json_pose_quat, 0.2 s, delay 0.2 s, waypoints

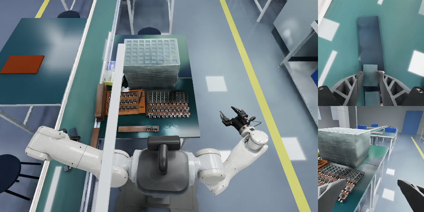R 352 -412 284, 90 35 -27, 37 -93 3, 82. L 252 599 48, 32 12 -94, 35 -94 0, 22. Camera -142 31 1204, 50 -3 -86, -2 -100 2
{"right": {"position": [0.352, -0.412, 0.284], "rotation": [0.101, -0.781, -0.158, -0.595], "gripper": 0.082}, "left": {"position": [0.252, 0.599, 0.048], "rotation": [0.029, -0.969, -0.176, -0.170], "gripper": 0.022}}

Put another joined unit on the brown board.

{"left": {"position": [0.253, 0.599, 0.048], "rotation": [0.030, -0.969, -0.175, -0.169], "gripper": 0.000}}
